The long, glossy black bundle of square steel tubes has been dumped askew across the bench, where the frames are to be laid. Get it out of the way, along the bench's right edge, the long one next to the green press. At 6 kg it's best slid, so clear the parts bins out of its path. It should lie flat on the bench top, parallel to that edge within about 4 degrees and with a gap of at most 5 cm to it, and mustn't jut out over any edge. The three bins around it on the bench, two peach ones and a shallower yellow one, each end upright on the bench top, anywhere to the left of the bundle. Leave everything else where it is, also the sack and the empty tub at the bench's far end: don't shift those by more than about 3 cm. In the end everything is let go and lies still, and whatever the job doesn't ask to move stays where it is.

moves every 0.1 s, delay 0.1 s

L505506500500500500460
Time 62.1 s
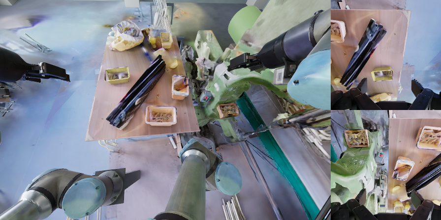C563 R575575337496586550400501492087 L408579320496587548400501490087

L510511501499500499460
L523527502498501498460
L532539503497502497469
L544553503495503496483
L548557504494503496493
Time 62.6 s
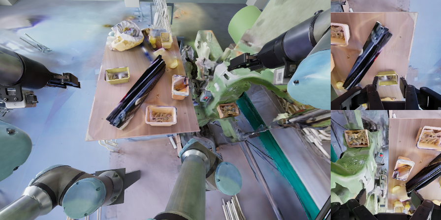C563 R575575337496586550400501492087 L417589321499589546400503492042

L551561504493503495500
L552562504493503494500
L551561503492504494500
L552561503492504494500
L551562504492504494500
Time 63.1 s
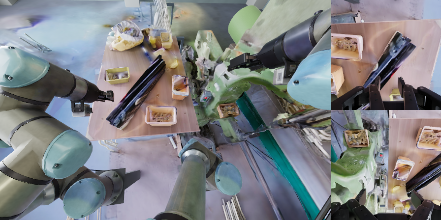C563 R575575337496586550400501492087 L440616322509593536401511496039

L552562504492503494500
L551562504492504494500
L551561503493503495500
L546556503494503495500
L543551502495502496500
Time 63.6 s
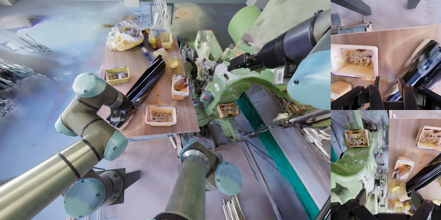C563 R575575337496586550400501492087 L464644324519595524402520500039

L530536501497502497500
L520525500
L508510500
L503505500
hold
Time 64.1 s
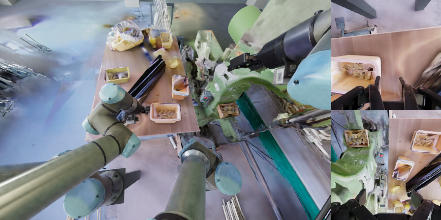C563 R575575337496586550400501492087 L475657325523595520403523501039

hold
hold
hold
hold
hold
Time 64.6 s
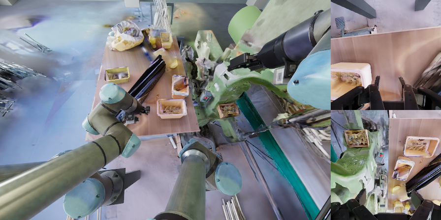C563 R575575337496586550400501492087 L475657325523595520403523501039

hold
L507501505
L513501510499499500500
L529501521500498500500
L538502528500497500500
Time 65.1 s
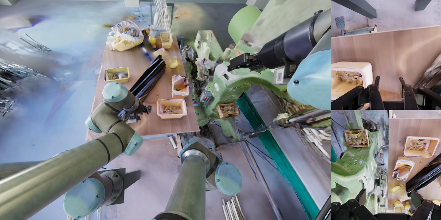C563 R575575337496586550400501492087 L477658327522595520403523501039

L544505532
L541507531500497500500
L530518523
L521527516
L512534510
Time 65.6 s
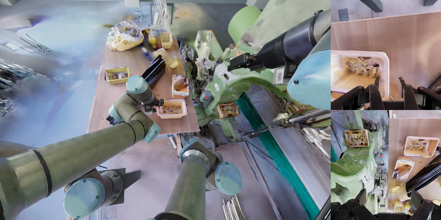C563 R575575337496586550400501492087 L494662339521595521403522497039

L511534509
L508527507
L506519505
L503508502500500499461
L502502501500500500461
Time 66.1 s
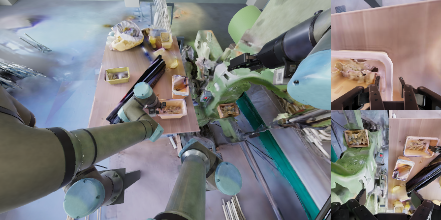C563 R575575337496586550400501492087 L497675342521596521403522497038

L501499500500500500463
L501499500500500500478
L501498501500500499487
L501498500500500499487
L501491501500500500487
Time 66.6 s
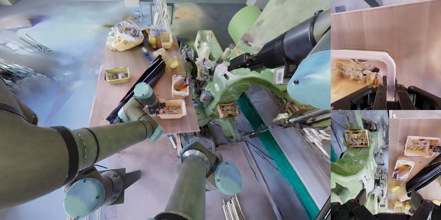C563 R575575337496586550400501492087 L497675342521596520403523497012

L502484500
L502464501
L502450501
L502434502
L502431501
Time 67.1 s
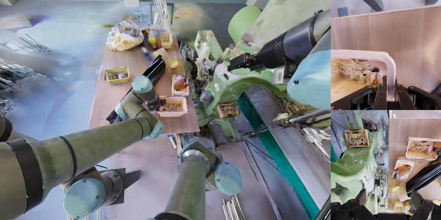C563 R575575337496586550400501492087 L497663342521596520402522496012

L502432501
L502437501
L501454501
L501467501
L501485501
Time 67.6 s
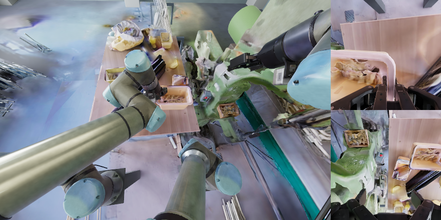C563 R575575337496586550400501492087 L497637342521596520403522497012

L502491501
L501498501
L501498501
L501498501
L501498500
L501498500
L501498500
L501498500
L501498500
L501499500
L501499501
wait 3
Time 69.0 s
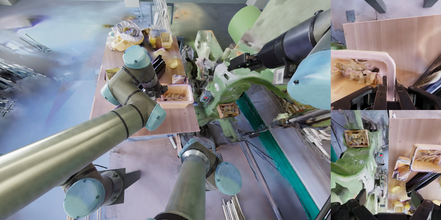C563 R575575337496586550400501492087 L497634343521596520403523497012

hold
L497501506
L493501512500499500490
L482500530500497500490
L475500542500496500490
L466500558500494500490
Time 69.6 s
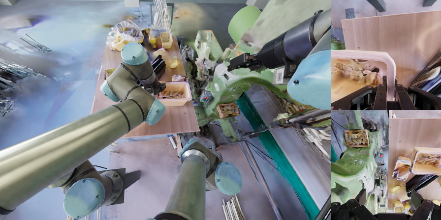C563 R575575337496586550400501492087 L494634349521596521403523495012

L463501562500493500490
L460500567500491500490
L460501567500491500490
L460501567500490500490
L460501567500490500490
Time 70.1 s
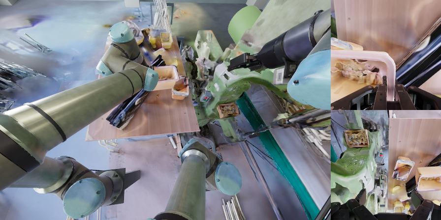C563 R575575337496586550400501492087 L477634378518595524404523483012

L460501566500489500490
L460501567500489500490
L460501567500489500490
L460501567500489500490
L460501567500489500490
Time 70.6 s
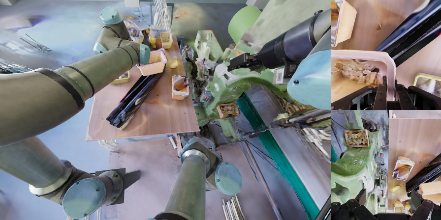C563 R575575337496586550400501492087 L459634409514595527409523467012

L459502567499488500490
L459501567499489500490
L459502566500489500490
L460504566500489500490
L460507566500488500490
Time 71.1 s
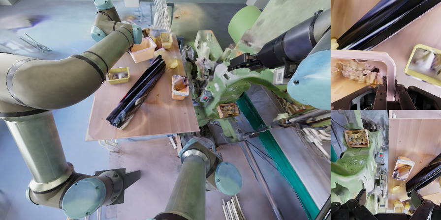C563 R575575337496586550400501492087 L440634440510595529416523451012

L467523555500489500490
L473539544500489501490
L484559525499491501490
L490565516500491500490
L496568505500493500490
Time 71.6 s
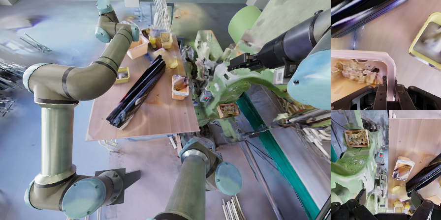C563 R575575337496586550400501492087 L428649461504595530425523438012

L496565504500494500490
L497549502499496500490
L499537501
L499522500
L499517500
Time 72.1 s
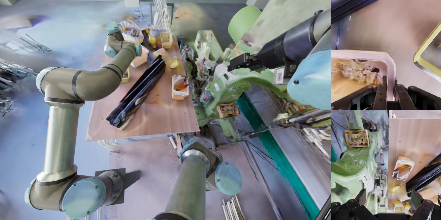C563 R575575337496586550400501492087 L427671463503595530430523433012

L499510500
L500506499
L500502499
hold
hold
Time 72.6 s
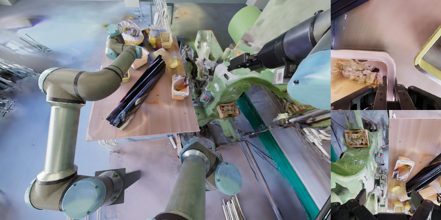C563 R575575337496586550400501492087 L427675462503596529430523433012

hold
L500499500500500500527
L500499500500500500527
L500499500500500500527
L500499500500500500517
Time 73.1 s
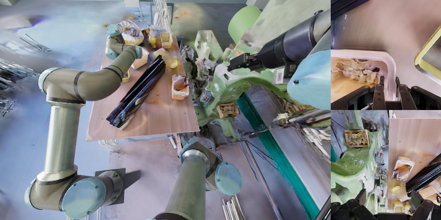C563 R575575337496586550400501492087 L427675463503596529430523433028

R496503502499500500462 L500491498500500500505
R492505504499500500462 L499484495
R482512510497501499463 L499466489501501500500
R474518513496501499479 L499455485501502499500
R462526520494501499494 L505453476503505498460
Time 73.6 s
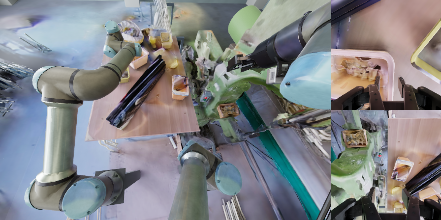C563 R571577339497587549400501492053 L427667460503595530429523433039

R456530522492501499500 L512462470504507497460
R453534527490502498500 L528479454505509496462
R455535529489503498500 L541488444505510495477
R459536534489503497500 L549499434506511495492
R463537536488503497500 L549500435507512495500
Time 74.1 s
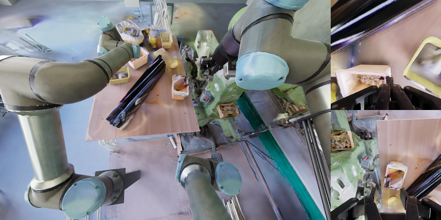C563 R552591350501593536400503495050 L437654442513593536424532444000

R469539540487503497500 L550503434508512494500
R474540542486503497500 L550503434508513494500
R480541546486503497500 L550503434508514493500
R485541547486503497500 L550502434508514494500
R491541549487503497500 L550502434508514493500
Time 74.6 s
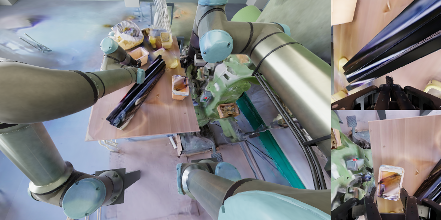C563 R539609369507599515400507499050 L460655412529586543418545465000

R495540549487503497500 L550503434508514494500
R497540550487503497500 L550503434508515493500
R498540550487503498500 L550503434508515493500
R498540550488502498500 L550503434508514493500
R498540550488502498500 L551503435508514494500
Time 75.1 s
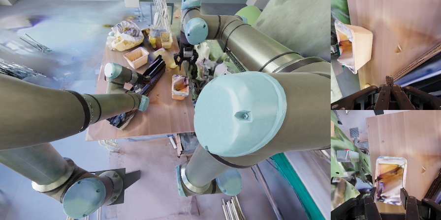C563 R537627392511599495401511502050 L483655382548575544419557491000

R500541550489502497500 L558505441508514494500
R502542550489503497500 L563506448508514494500
R505542548490502498500 L572509462507513494500
R507542547490502498500 L575511473507512494500
R510537540492502498500 L574513488506510495500
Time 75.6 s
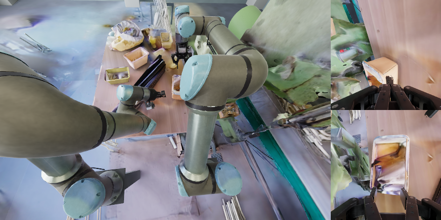C563 R538645414514596477401515503050 L511657359565564541426565516000

R510532534494502498500 L568512497505508496500
R508522521496501499500 L548509503503505498500
R506516514 L532507502501504499500
R504508506 L513505501
R503504503 L506504500
